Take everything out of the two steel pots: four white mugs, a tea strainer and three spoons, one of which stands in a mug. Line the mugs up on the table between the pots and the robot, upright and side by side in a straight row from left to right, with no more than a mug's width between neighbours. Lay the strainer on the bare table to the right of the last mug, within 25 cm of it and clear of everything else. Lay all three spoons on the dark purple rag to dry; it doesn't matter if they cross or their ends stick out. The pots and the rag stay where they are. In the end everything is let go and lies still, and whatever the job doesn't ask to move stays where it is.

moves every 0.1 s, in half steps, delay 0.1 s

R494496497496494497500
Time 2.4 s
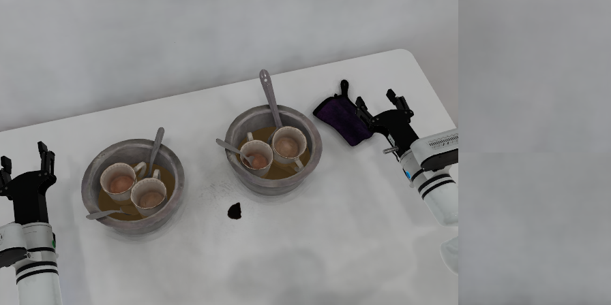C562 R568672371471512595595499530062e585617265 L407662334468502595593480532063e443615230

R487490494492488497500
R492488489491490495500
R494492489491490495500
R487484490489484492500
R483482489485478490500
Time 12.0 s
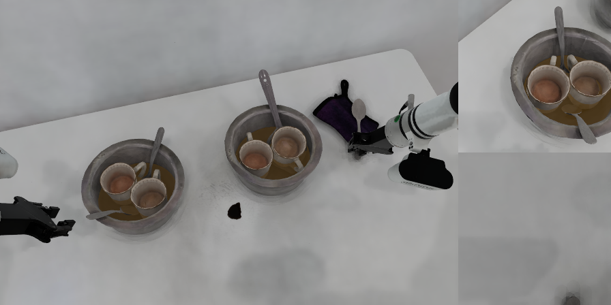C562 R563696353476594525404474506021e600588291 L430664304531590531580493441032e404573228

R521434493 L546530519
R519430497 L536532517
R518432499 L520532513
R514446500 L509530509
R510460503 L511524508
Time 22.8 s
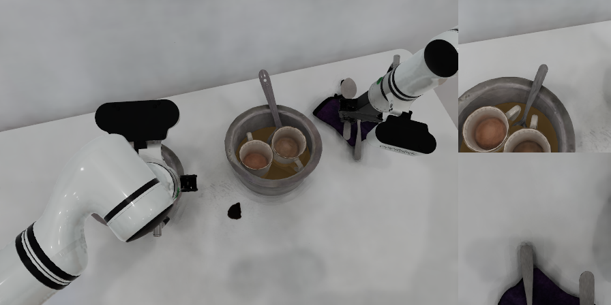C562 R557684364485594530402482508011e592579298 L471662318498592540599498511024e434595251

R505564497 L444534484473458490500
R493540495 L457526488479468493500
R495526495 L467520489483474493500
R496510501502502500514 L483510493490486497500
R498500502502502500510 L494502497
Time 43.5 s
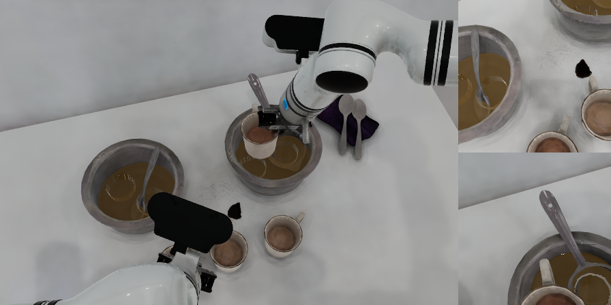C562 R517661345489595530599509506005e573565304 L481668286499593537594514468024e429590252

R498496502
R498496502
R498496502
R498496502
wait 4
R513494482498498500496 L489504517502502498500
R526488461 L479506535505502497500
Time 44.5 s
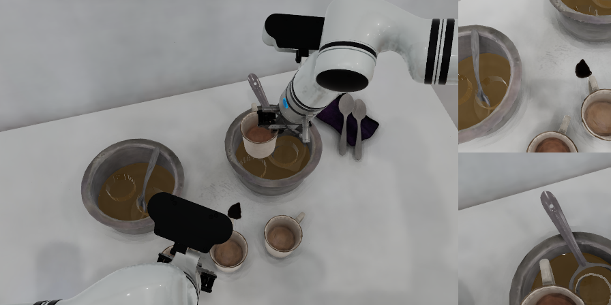C562 R517660344489595530599510507005e575564304 L481668286500593537594513467024e428589251

R548484438498496498496 L456508562509500493500
R562480422498494498496 L445512581512500490500
R576486412497494495496 L430514591512498490500
R582490411497492495496 L432516591512500488500
R583516417494492497496 L434516589512500488500
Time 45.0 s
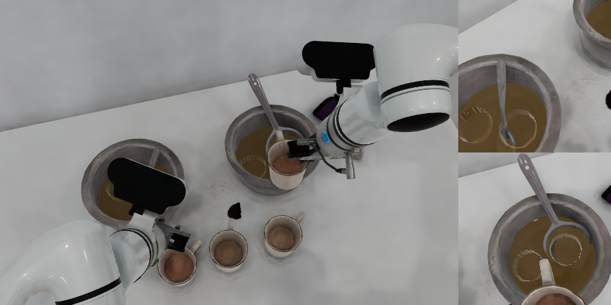C562 R529656325488596527599509510005e588559303 L470671305509589544593508465024e418585244

R586538426494492497496 L434516587510500489500
R576572451494494497496 L448516575507500491505
R563596473494494497496 L458514564507498491505
R543604484494496499496 L475512545505500493500
R527600484494498499496e524586473 L483508532
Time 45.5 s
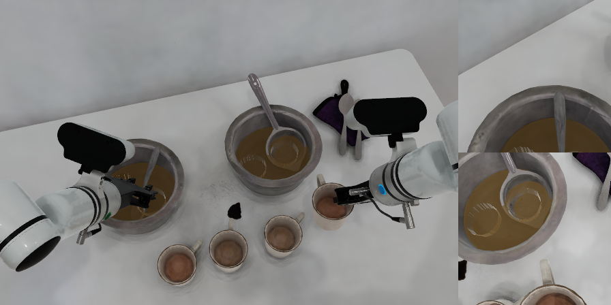C562 R548671314489597523598507517005e602564297 L456676324516585551593503464028e414581243

R510576487e514578476 L498502516
R504560484 L505500507
R497538491 L506500501
R497524493 L504500499
R497510493500500502520 L504500499
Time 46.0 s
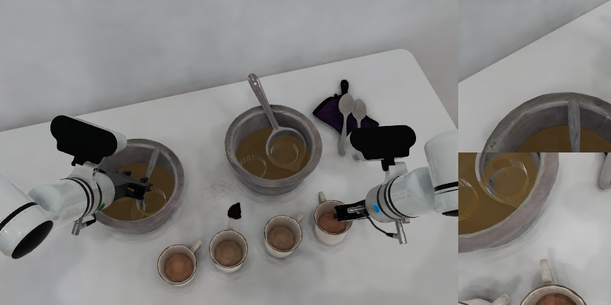C562 R551686313490597521598506517005e604578294 L454676327517584552594502465028e415580244

R499504494500500502520e510516489 L504500499
R499502494498498500515e507514491
R501504492
R499504494
R499502496
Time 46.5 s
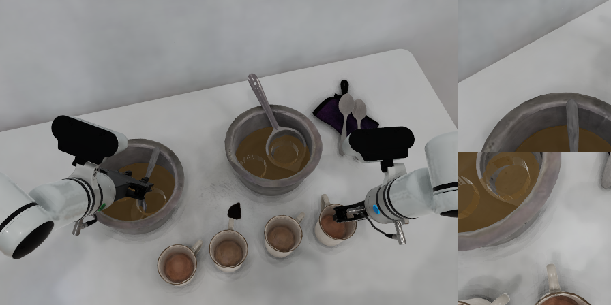C562 R550687313490597521598507518024e605580292 L454676327517584551593503465028e415580244

R499502496
hold
hold
hold
hold
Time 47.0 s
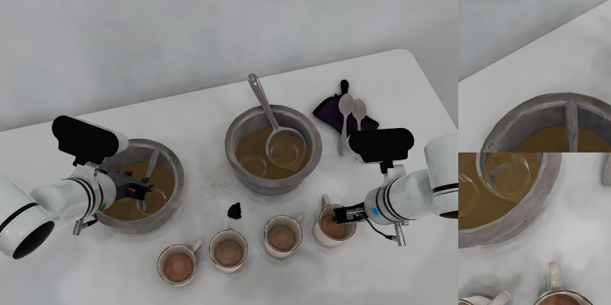C562 R550687312489597521598507518024e605580292 L454676327517584551593503465028e416581245

R501484496 L504520513502498500500
R503466494 L508540526500496502500
R505446495 L514548526
R509434497 L520542527
R506434501 L515534520
R508438503 L512524516
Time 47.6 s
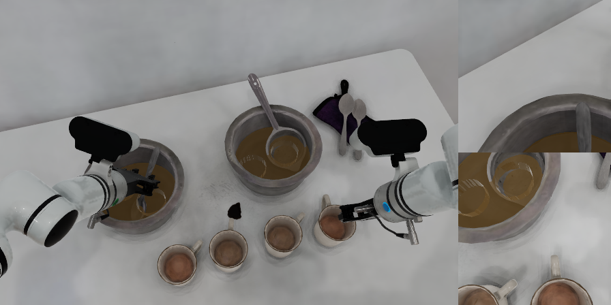C562 R550678310489597520598507518024e607574293 L455685332515584552594504466028e422586249

R506452503 L507512509500500500473
R506464503 L503504505500500500473
R504482503 L500500502502500500484
R501494504 L498500500500500500491
L500486498500500500491
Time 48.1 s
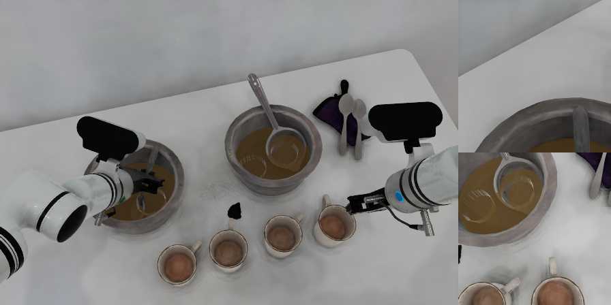C562 R551667310489597520598507518024e609566294 L457688334515584552594504466010e425588250

L496470499500498500491
L495444503
L493428505
L493420507
L491424505
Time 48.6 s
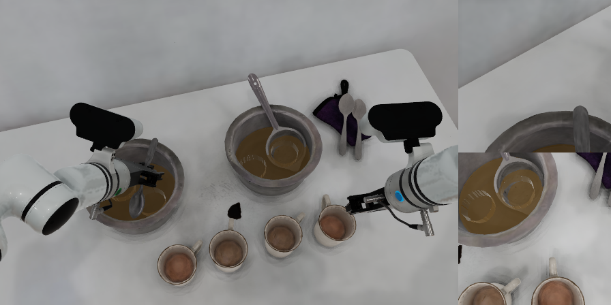C562 R551667310489597520598507518024e609566294 L458677334516584551594503466010e421582250

L491440505
L493458503
L496478501
L497490504
hold
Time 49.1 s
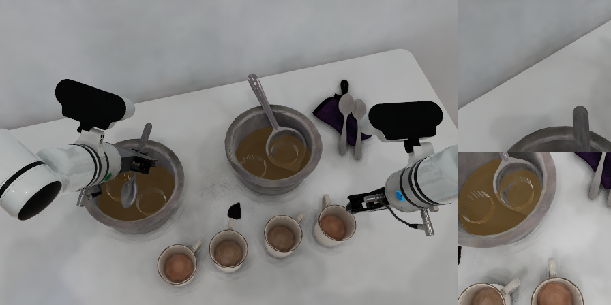C562 R551667310489597521598507518024e609566294 L457666334515584552594504466010e417574250

hold
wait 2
R474484508510486503500 L506490503503518505491
R451468519517470507500 L514480504505534509491
R421454525525454508500 L518474505504538511491
R410446531531448509500 L517472507506540513491
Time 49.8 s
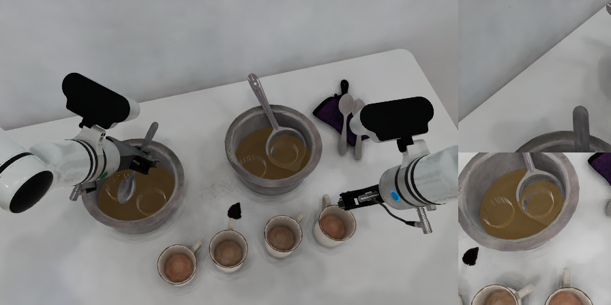C562 R545663313484595527594507533024e607565295 L459663334520584550586510450010e417572250

R403444528531444511500 L519472505506542513491
R403444526531444511500 L518472505504542513492
R405442528531446511500 L519470505504542511491
R407442529531446511500 L521472505506544513491
R408442533531446509505 L524472504506546513491
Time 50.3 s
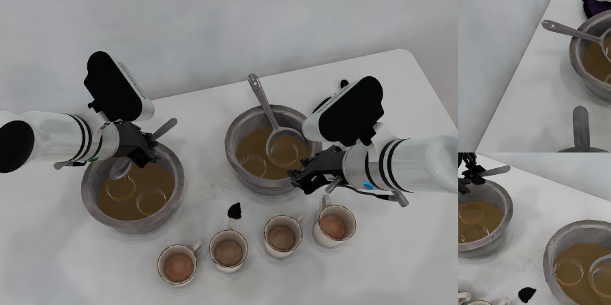C562 R521649321459583538566498575024e603561297 L464656336529585545556524420010e418568253

R410442533531448509505 L528472502504550515491
R416444532529452510500 L528470502504552515492
R425450527527456510500 L532468501506554515491
R440460523521466507500 L528472502504550515491
R449468517517472507500 L526474502504546513491
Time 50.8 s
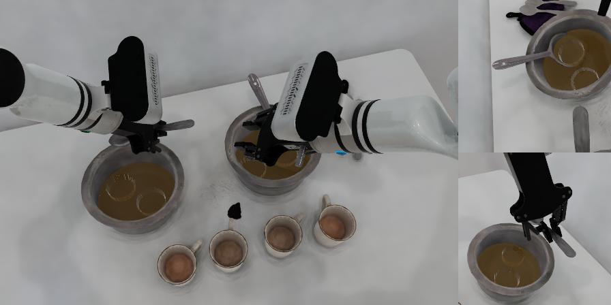C562 R500636328437569535528479594029e601555298 L469648337535587534507534406010e424566258

R472480510510486503500 L526478502502536510491
R491492503 L520484501503528509491
L514490500501516504491
L506498499
hold
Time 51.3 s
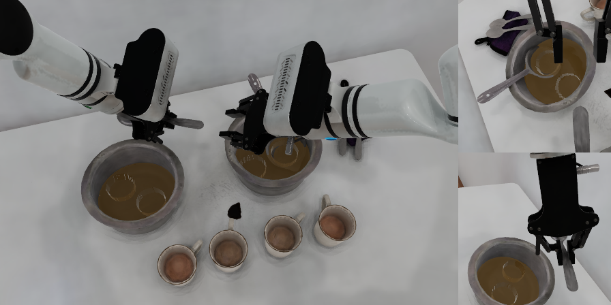C562 R495633330433566533520474594029e598552299 L473643337536589528481536409010e431564263

hold
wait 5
R481504505
R464510511
R452520513
R447528514
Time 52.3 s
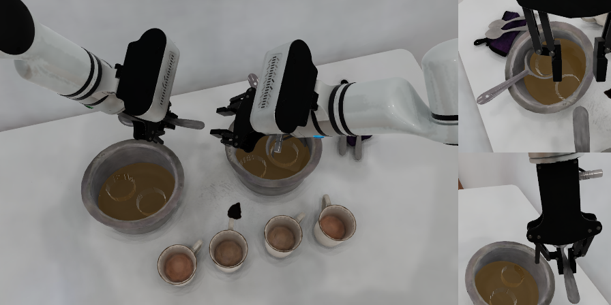C562 R491634332432566533521474594029e594554301 L473643337536589527480536409010e431564263

R458528512
R467526507
R477522505
R481518503
R488510502500498500471
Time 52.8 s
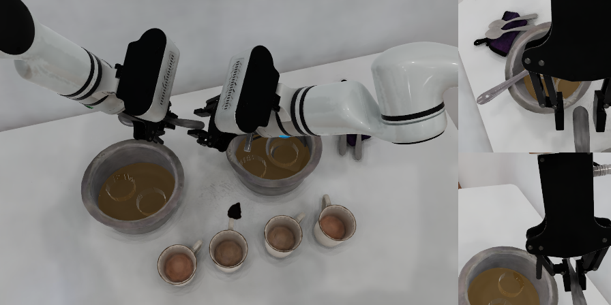C562 R483640335433566533521474594029e586559303 L473643337536589527480536409010e431564263

R494506499500498500471e500516500
R498502500498500500484e504514499
R500502500498502500487
R500502500500500500487
R500502500500500500487
